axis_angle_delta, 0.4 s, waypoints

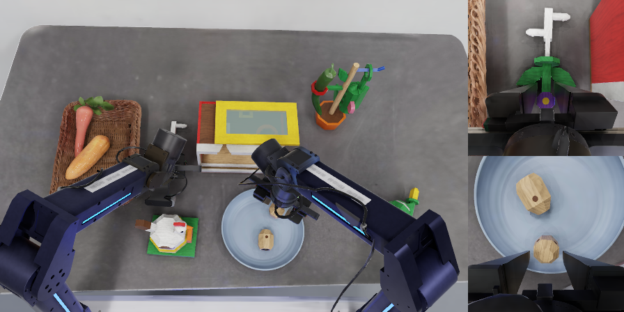R 262 -126 49, 1 -3 -100, 55 84 -2, 46. L 382 144 27, 49 -1 -87, 0 -100 1, 24. Camera 11 10 865, 43 -3 -90, 0 -100 4

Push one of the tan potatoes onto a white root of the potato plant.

right position: 0.1 0.0 -1.4; rotation: -0.02 0.02 -1.00 1.0; gripper: 4.6
left position: 0.1 -0.1 -0.1; rotation: -0.11 0.97 -0.22 0.7; gripper: 1.7
